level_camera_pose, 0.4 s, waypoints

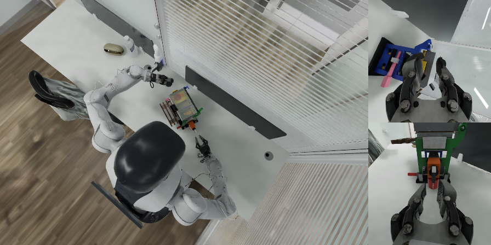R 107 1236 167, -48 -9 87, 88 -1 48, 23. L -83 1100 540, 95 31 -8, 31 -95 -1, 24. Camera 1312, 1 98 22, 100 -1 0
R527809292452491587588499548023 L479775385595531492531405499024

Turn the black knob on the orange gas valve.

R524808299452490587588500548024
